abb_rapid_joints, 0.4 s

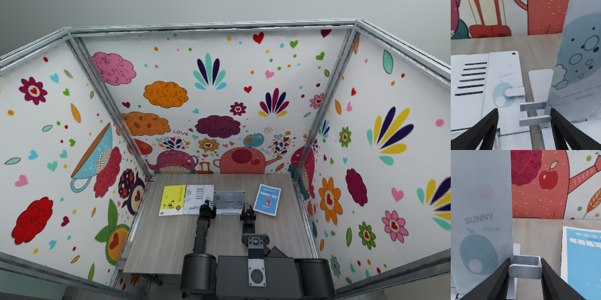R joints -11 1 48 -76 -16 -46 -10, 472 -17 66, 100 0 -1, 0 -100 1, 34. L joints 0 -10 1 96 11 -7 -31, 469 232 73, 90 -12 -42, -13 -99 0, 57. Camera -127 73 1254, 68 4 -73, 3 -100 -3
T_ROB_R: MoveAbsJ [-10.7,0.9,48.2,-75.8,-16.3,-46.0,-9.8], vmax, fine, tool0;
T_ROB_R: g_MoveTo 33.6;
T_ROB_L: MoveAbsJ [0.1,-9.7,0.9,95.7,10.8,-7.4,-30.9], vmax, fine, tool0;
T_ROB_L: g_MoveTo 57.5;

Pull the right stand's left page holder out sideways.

T_ROB_R: MoveAbsJ [-10.6,1.0,48.3,-75.7,-16.1,-46.2,-9.2], vmax, fine, tool0;
T_ROB_R: g_MoveTo 0.0;
T_ROB_L: MoveAbsJ [-0.3,-9.6,1.0,96.3,10.7,-7.0,-31.4], vmax, fine, tool0;
T_ROB_L: g_MoveTo 57.7;
